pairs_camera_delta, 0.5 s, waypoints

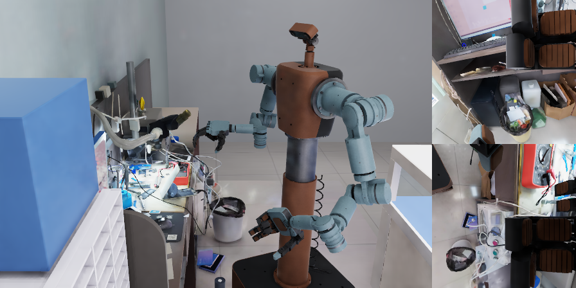R -34 17 2062, -9 91 40, 87 26 -41, 100, tips -76 -57 119, -104 -169 115, -81 -184 110, -14 -81 61, 5 -92 52. L 178 373 1468, -67 63 -39, -62 -18 77, 147, tips -81 47 121, -118 210 87, -92 222 82, -12 82 61, 8 92 53. Base. Camera 852, 0 -94 -34

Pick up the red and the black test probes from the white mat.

R: rotation rx=+0.0 ry=+0.0 rz=+0.0 grip=+1 thumb thumb_x=+0 thumb_y=+0 thumb_z=+0 index index_x=+0 index_y=+0 index_z=+0 middle middle_x=+0 middle_y=+0 middle_z=+0 ring ring_x=+0 ring_y=+0 ring_z=+1 little little_x=+0 little_y=+0 little_z=+0 | L: position x=+0 y=+0 z=+0 thumb thumb_x=+0 thumb_y=+0 thumb_z=+0 little little_x=+0 little_y=+0 little_z=+0 | base forward=+19 left=+15 turn_left=+2.7
